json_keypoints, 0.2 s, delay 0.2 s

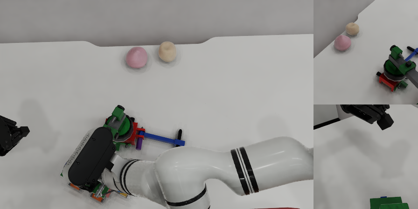R 284 180 127, 31 56 -77, 87 -49 0, 48. L 348 299 190, 32 -59 -74, -88 -48 0, 0. Camera 95 37 796, 45 -2 -90, -5 -100 0
{"right": {"points": [246.9, 112.0, 218.9, 254.7, 196.2, 127.1, 314.1, 163.0, 126.9]}, "left": {"points": [308.8, 369.4, 279.3, 338.8, 294.2, 190.3, 356.3, 303.8, 190.3]}}

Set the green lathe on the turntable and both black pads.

{"right": {"points": [246.7, 111.8, 218.6, 249.3, 198.9, 126.8, 319.2, 159.9, 126.7]}, "left": {"points": [308.7, 369.4, 279.2, 338.7, 294.1, 190.2, 356.2, 303.7, 190.2]}}
